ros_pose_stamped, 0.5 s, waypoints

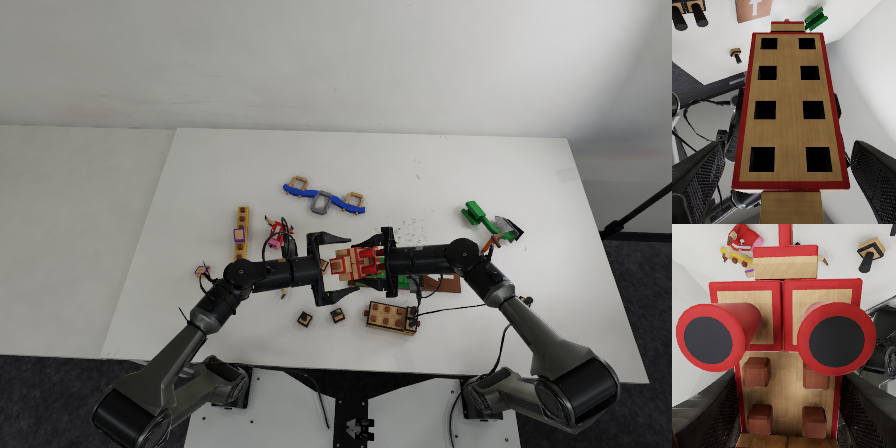R 230 3 258, 13 87 -48, -91 -10 -41, 65. L 212 27 290, 31 -89 -33, 91 18 37, 91. Camera -81 34 996, 48 3 -88, 4 -100 -1
right_pose: {position: {x: 0.2295, y: 0.0025, z: 0.2577}, orientation: {x: -0.705, y: 0.495, z: 0.229, w: 0.454}}
right_gripper: {position: 0.0645}
left_pose: {position: {x: 0.2115, y: 0.0272, z: 0.2905}, orientation: {x: 0.598, y: 0.555, z: -0.233, w: 0.530}}
left_gripper: {position: 0.0912}

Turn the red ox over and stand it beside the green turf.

right_pose: {position: {x: 0.2292, y: 0.0026, z: 0.2576}, orientation: {x: -0.705, y: 0.495, z: 0.229, w: 0.453}}
right_gripper: {position: 0.0249}
left_pose: {position: {x: 0.2115, y: 0.0275, z: 0.2905}, orientation: {x: 0.597, y: 0.555, z: -0.235, w: 0.530}}
left_gripper: {position: 0.0218}
